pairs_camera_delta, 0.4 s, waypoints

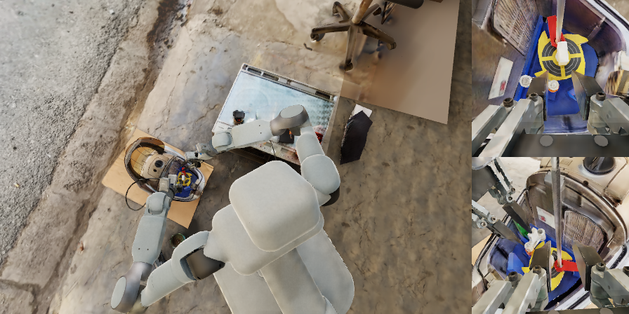R -280 57 1348, -73 44 52, -34 -90 29, 24. L -307 139 1375, 7 -20 98, 99 9 -6, 24. Camera 1531, 0 -27 -96

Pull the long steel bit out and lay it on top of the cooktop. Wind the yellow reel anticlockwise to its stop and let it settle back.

R: position x=+0 y=+0 z=+0 grip=+1 | L: position x=+7 y=-9 z=+7 rotation rx=-2.7 ry=-1.9 rz=-1.6 grip=-1
